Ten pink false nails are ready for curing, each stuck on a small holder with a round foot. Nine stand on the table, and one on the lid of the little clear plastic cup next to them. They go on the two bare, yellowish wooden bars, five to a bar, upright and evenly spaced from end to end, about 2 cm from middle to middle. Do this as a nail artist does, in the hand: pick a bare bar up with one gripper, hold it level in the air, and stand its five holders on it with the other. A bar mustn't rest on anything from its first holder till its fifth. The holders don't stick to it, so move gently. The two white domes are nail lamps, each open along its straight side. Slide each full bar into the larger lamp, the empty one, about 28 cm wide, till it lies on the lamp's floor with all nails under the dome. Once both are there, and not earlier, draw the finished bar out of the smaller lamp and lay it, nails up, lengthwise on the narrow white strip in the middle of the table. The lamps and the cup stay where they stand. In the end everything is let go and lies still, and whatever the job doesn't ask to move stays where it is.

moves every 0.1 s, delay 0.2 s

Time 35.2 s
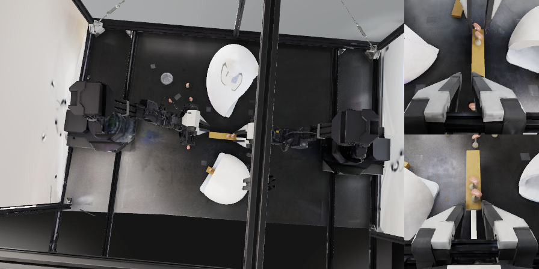C581 R530861304422561510512499599022 L507853313579561493492500400013

L460510520499496502506
L468510517499496502500
L471509513499497502509
L473509512499497502509
L474510512499496503505
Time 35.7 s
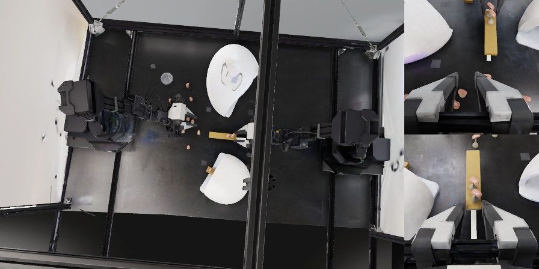C581 R530861304422561510512499599022 L495854320579561496494500400024

L477510510499496503500
L480509507499497503500
L483509507498497503500
L484509506498497503500
L484509506498497503500
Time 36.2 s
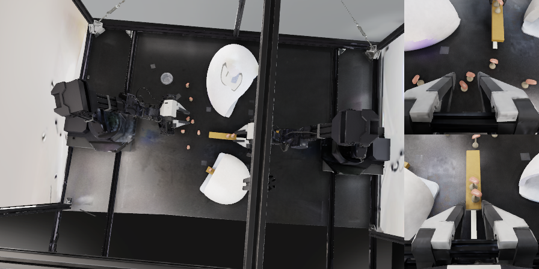C581 R530861304422561510512499599022 L488854323580560498497501400030

L484509504499498503500
L484509505499497503500
L486509503498498503500
L489508502498498503500
L491508501498498503500
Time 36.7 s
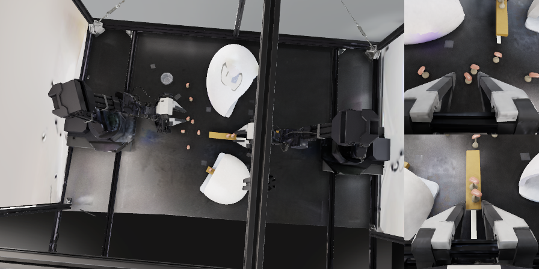C581 R530861304422561510512499599022 L485855325580560499498501400030

L492508501498498503500
L492508500498498503500
L492508500499498503500
L494507501
L495506500
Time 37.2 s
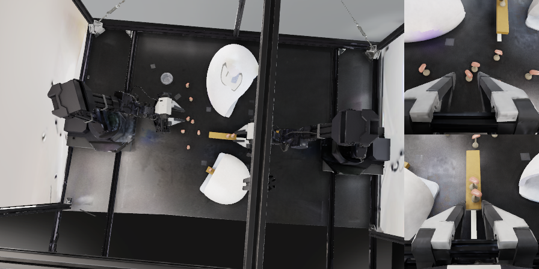C581 R530861304422561510512499599022 L484855326579561499499500400030

L497503500
L499501500
hold
hold
L504506499
L508512497500501500500
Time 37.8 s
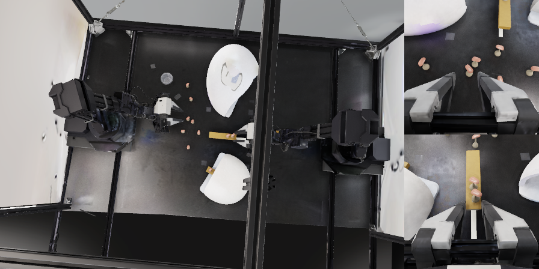C581 R530861304422561510512499599022 L483857326578562500500500400030

L512513496
L516511496
L516507498
L515504498
L511501499
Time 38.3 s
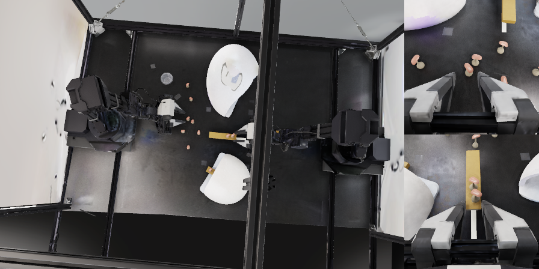C581 R530861304422561510512499599023 L485862325577564500500499400030

L508498498
L505498498
L505497498
L505497498500502498469
L505497498500501498469
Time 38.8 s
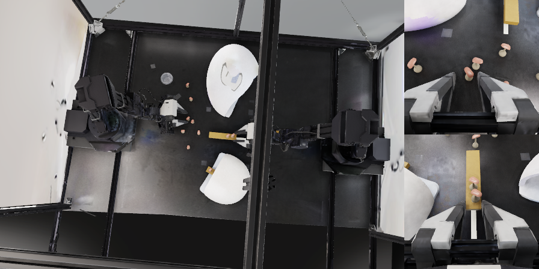C581 R530861304422561510512499599023 L486864326577563500501499400030

L504498499500501499482
L502498499500500500491
L501499499500500500491
L501499500500500499492
L500487501
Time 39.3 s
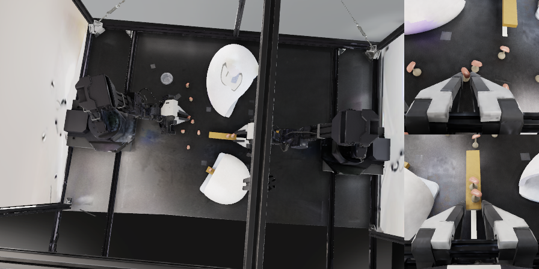C581 R530861304422561510512499599023 L488863325578563499500500400009

L498477502
L508471495500502500491
L519471490500503501492
L530481483501504501492
L535491478501505500492
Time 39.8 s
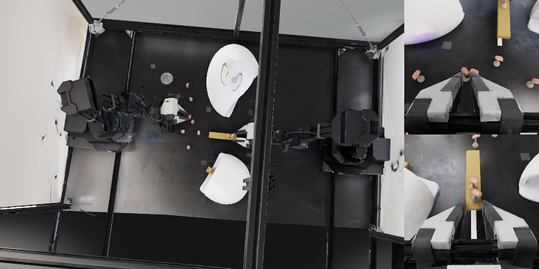C581 R530861304422561510512499599023 L489856324578562498499498400009

L534498480501503500492
L534501481
L534501481500501501492
L531501482
L521501488
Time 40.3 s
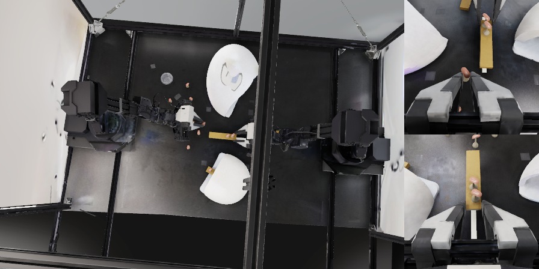C581 R530861304422561510512499599023 L504852316578562495494500400009

L518500490
L517500491
L517500490500501499492
L515500491
L512500494
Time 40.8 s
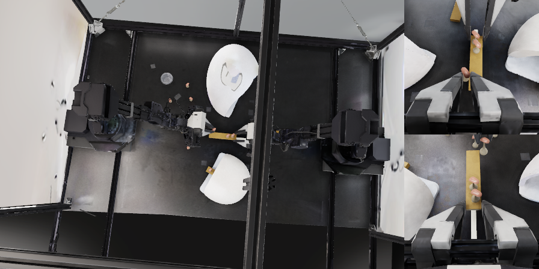C581 R530861304422561510512499599023 L513853311578563494493499400009

L511498494
L510498495
L509499494
L509499495
L508499495
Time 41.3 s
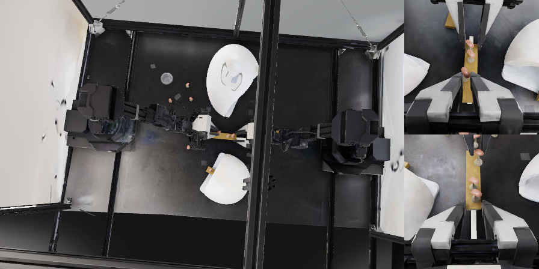C581 R530861304422561510512499599023 L517853308578562494493499400009

L506499497
L503498498
L503498499
L502498499
L502499499
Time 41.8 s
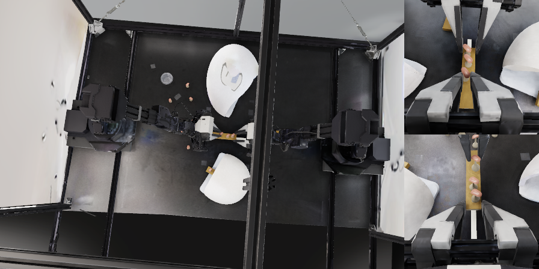C581 R530861304422561510512499599023 L519853307578562494493499400009

L502499499
L501499499
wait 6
L502503500
L503506499500501501492
L504507499
L503507499
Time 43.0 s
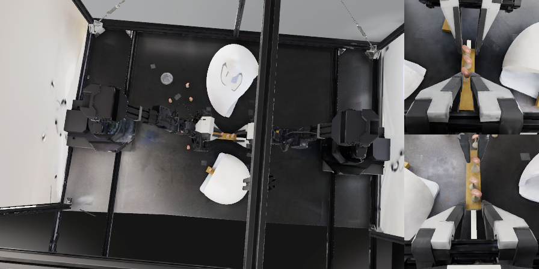C581 R530861304422561510512499599023 L520853307578562494492500400009

L502505500
L501504500
L501502500
L500502501
L500501500499500499514
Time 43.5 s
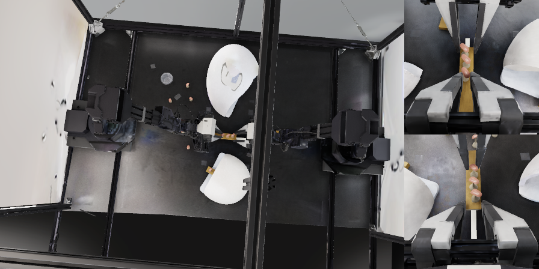C581 R530861304422561510512499599023 L521856306577563493491500400009

L500501501499500500512
L499501501499500500509
L498502502
L499501502
L499501502
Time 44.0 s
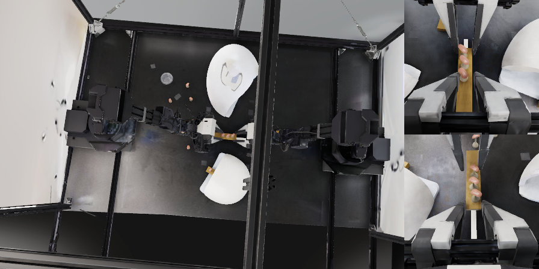C581 R530861304422561510512499599023 L521856306578562492490499400019

L489494503
L480487504
L471487511500497500500
L466491518500495499500
L471496518500496500500
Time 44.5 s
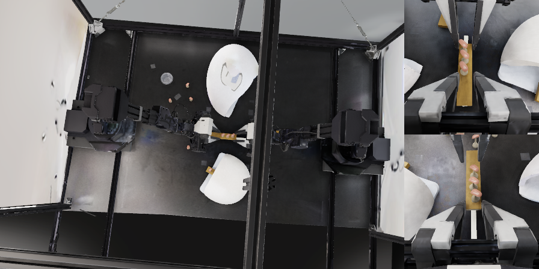C581 R530861304422561510512499599023 L517854306578563492491499400019

L471499520501495500500
L469501522500494500500
L467502523500493499500
L465503525500492500500
L464504525500492500500
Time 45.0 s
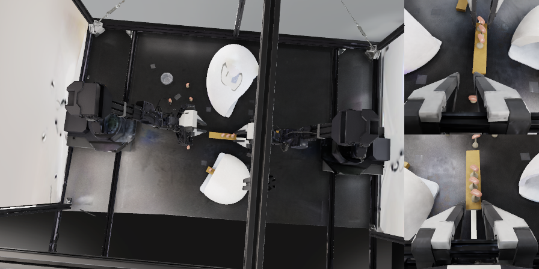C581 R530861304422561510512499599023 L504853314578563498498499400019

L465505525500492500500
L465505525501491500505
L464506525500489500505
L464506524500489501500
L464506525500488501500
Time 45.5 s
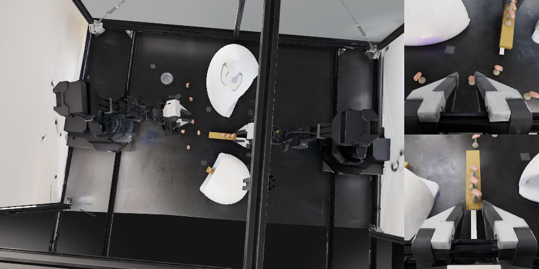C581 R530861304422561510512499599023 L489855325578562508511499401022

L464506524500488501500
L467506521500489501500
L475506515500492501500
L479506511500493501500
L481505509500493501500
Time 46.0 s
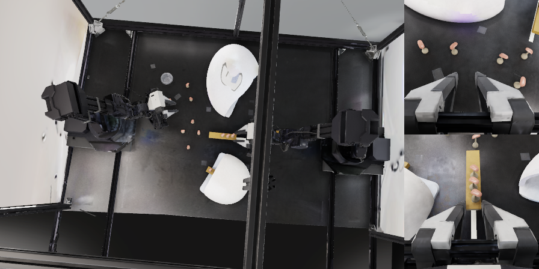C581 R530861304422561510512499599023 L475856335576562522528499404023

L482504509500493501500
L484505508500494502500
L486505507500495502500
L488505505500496502500
L488504505500497502500
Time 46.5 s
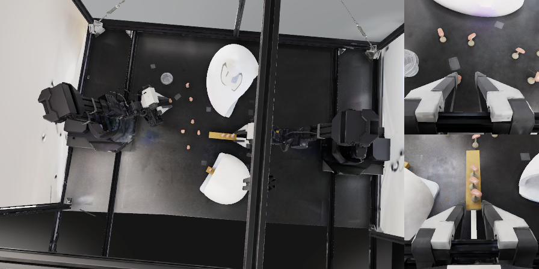C581 R530861304422561510512499599023 L469857340573562529538499407023

L489504504500497501500
L488505505499497501500
L491505502
L492505501499498502500
L494505498
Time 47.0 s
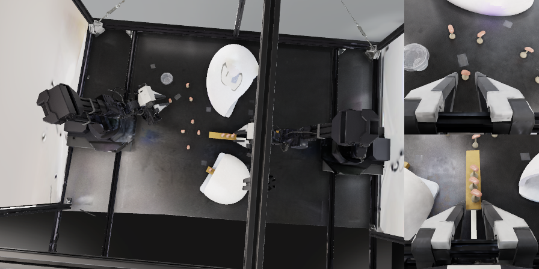C581 R530861304422561510512499599023 L466857342572561533542499409023

L496505497
L497504496
L496505496
L497504497
L498503498
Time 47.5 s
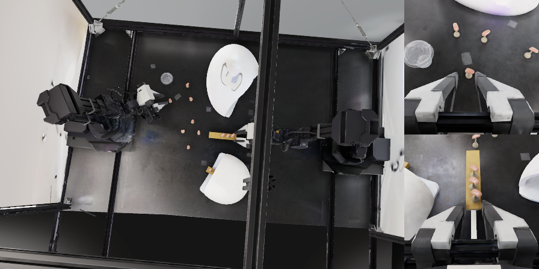C581 R530861304422561510512499599023 L465857343571561534544499410023

hold
hold
hold
hold
L505503502
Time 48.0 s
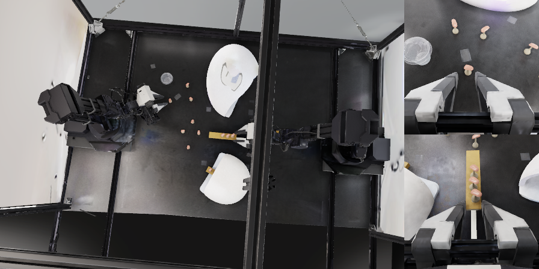C581 R530861304422561510512499599023 L464858342571562533543499410023

L509506504
L514507505
L517505507501501499500
L516505506
L515504506
L511501505
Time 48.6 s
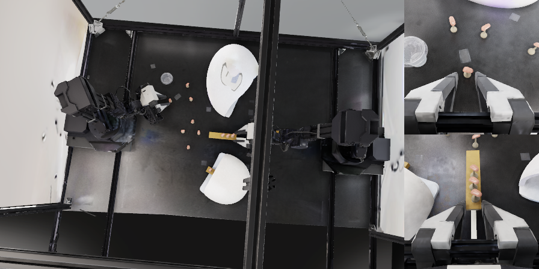C581 R530861304422561510512499599023 L467862343570564533543499410023

L507499504
L506497502
L505497503
L505496503501500498476
L504497502501500498476
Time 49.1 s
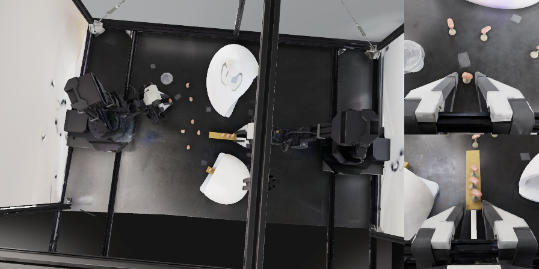C581 R530861304422561510512499599023 L469863344570564532543500409023

L503498502501500499486
L502498501501500499486
L502499501500500500486
L502487499
L504474497500502500490
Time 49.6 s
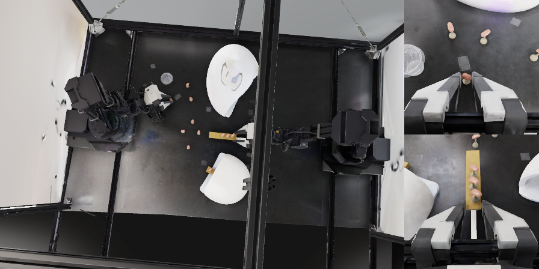C581 R530861304422561510512499599023 L470863344571563533542500409014

L515474487500507499490
L524483478500512500490
L529490474500514500490
L531493473500514500490
L532495473500513500490
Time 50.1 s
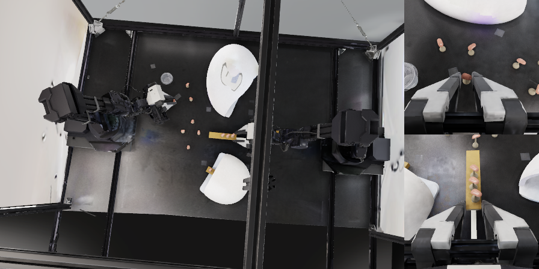C581 R530861304422561510512499599023 L476855340573563527534500406014

L534498471500513500490
L524499480500509500490
L523499480500508500490
L527498478500508500490
L532498472500511500490
